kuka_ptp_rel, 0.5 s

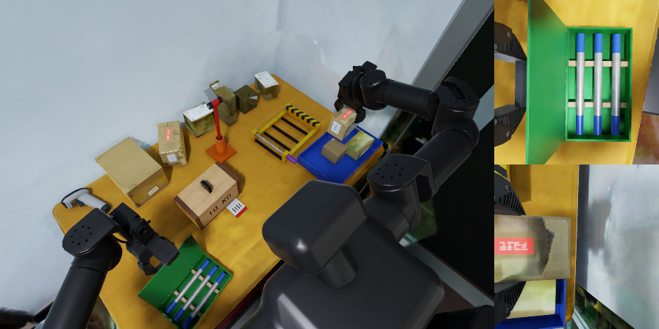R joints -58 -98 71 -91 -161 -1 -70, 334 -699 150, 1 -34 -94, -100 -3 0, 76. L joints -81 59 -86 -104 -6 -32 -89, 371 223 132, -7 -2 -100, -19 98 -1, 56. Camera 21 188 1002, 41 -38 -83, -68 -73 0

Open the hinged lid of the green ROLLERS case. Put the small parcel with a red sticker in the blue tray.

R: PTP_REL {A1 2.46, A2 2.87, A3 3.36, A4 2.81, A5 -0.23, A6 -3.07, A7 5.16}
R: GRIP(37.5)
L: PTP_REL {A1 -3.69, A2 0.09, A3 -4.37, A4 -0.14, A5 0.59, A6 0.27, A7 1.88}
L: GRIP(49.2)
